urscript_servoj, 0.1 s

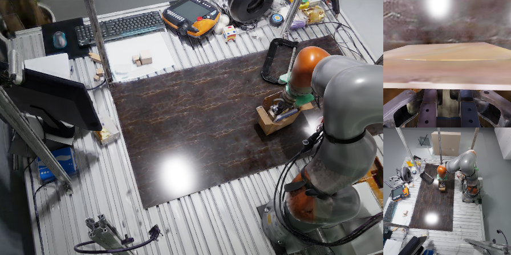R joints -20 25 -1 -111 2 41 -28, 443 -151 79, 7 0 -100, 13 -99 1, 13. Camera -88 536 1349, 40 -20 -89, -32 -94 7
servoj([-0.3431, 0.4283, -0.0090, -1.9372, 0.0421, 0.7119, -0.4812])
rq_move(214)

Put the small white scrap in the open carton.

servoj([-0.3417, 0.4416, -0.0081, -1.9401, 0.0419, 0.6964, -0.4814])
rq_move(255)
